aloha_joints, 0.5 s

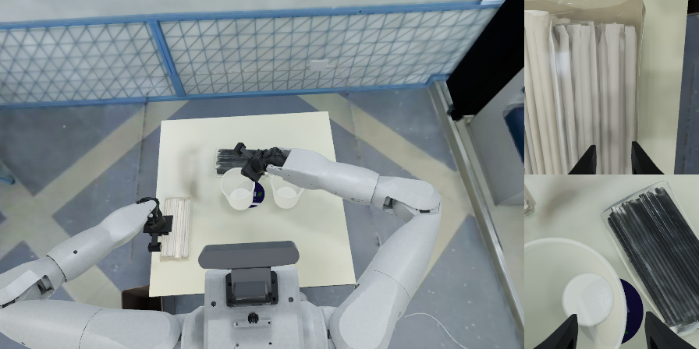R joints -73 -42 92 104 -84 -46 -8, 575 22 219, 27 50 -83, 84 -53 -5, 45. L joints 55 75 -90 -112 -41 -46 59, 381 355 75, -14 1 -99, 1 100 1, 23. Camera 29 -25 1386, 41 -1 -91, -5 -100 -1
[0.966, 1.305, -1.570, -1.948, -0.708, -0.807, 1.029, 0.26, -1.279, -0.735, 1.605, 1.815, -1.465, -0.796, -0.140, 0.50]

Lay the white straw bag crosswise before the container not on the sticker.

[0.954, 1.302, -1.574, -1.932, -0.731, -0.802, 1.006, 0.27, -1.289, -0.925, 1.626, 1.948, -1.511, -0.763, -0.206, 0.51]
